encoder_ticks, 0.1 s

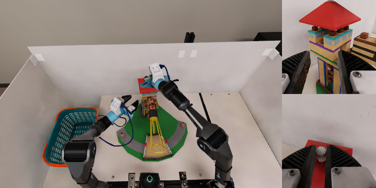R joints 34 115 -120 -20 41 22, 524 21 304, 81 30 -50, 36 -93 1, 16. L joints -2 100 -46 54 -57 -33, 442 118 200, 72 -69 -8, -69 -73 0, 43. Camera -80 70 905, 63 0 -78, -2 -100 -1
2432,3358,687,1824,2518,2302,16,2029,3181,1519,2664,1403,1677,43

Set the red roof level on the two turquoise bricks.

2432,3362,684,1826,2521,2298,0,2029,3181,1519,2664,1403,1677,44
